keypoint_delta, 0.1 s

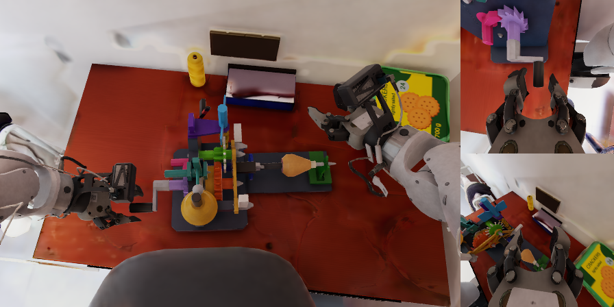R 173 561 324, -58 36 73, 78 0 62, 59. L -200 720 162, 67 74 3, 3 1 -100, 40. Camera 852, 0 93 37, 100 0 0

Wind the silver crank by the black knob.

R500500500496500497503500503 L505505500500500495500500504
